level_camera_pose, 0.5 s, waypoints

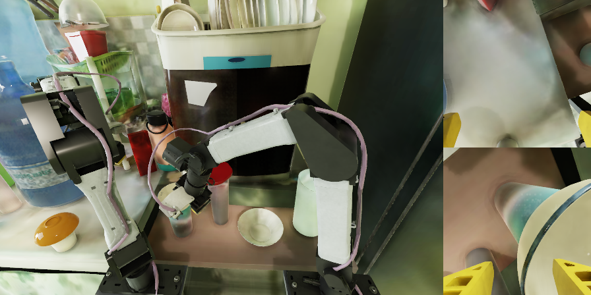R -118 463 444, -31 92 25, -73 -40 55, 46. L -375 344 529, 11 97 23, 91 0 -42, 94. Camera 633, -2 52 86, 100 4 0
R471616361469592525427460555046 L406586382511597523591500458094

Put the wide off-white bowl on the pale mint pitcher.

R481604356472589536441455567047
